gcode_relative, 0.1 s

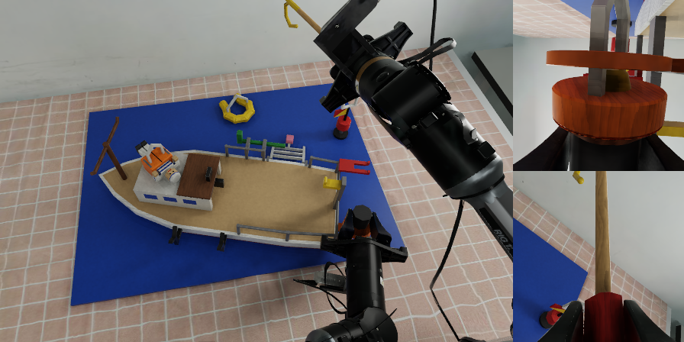R 431 -203 386, 85 -14 -51, 25 -74 62, 21. L 273 -225 140, 91 -34 -25, 35 94 0, 37. Camera 14 24 779, 53 -10 -84, -19 -98 0

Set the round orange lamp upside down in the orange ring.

T1 G91 G1 X0.0 Y0.0 Z0.0 A0.0 B0.0 C0.0 S0.0
T2 G91 G1 X0.4 Y0.1 Z-0.1 A0.0 B0.0 C0.0 S0.0
